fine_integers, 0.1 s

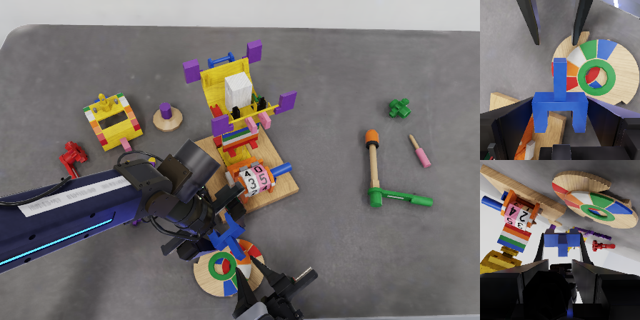R 158 -28 98, 85 46 -27, -53 74 -41, 29. L 222 7 69, -2 -49 -87, -53 74 -41, 60. Camera 8 -2 700, 51 -2 -86, 0 -100 2
15810,-2764,9753,-8327,16496,358,2868,22238,745,6897,7880,-27837,7275,5988

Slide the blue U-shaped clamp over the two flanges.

15716,-2961,9060,-8422,16518,217,2846,22234,746,6899,7900,-27828,7268,1846
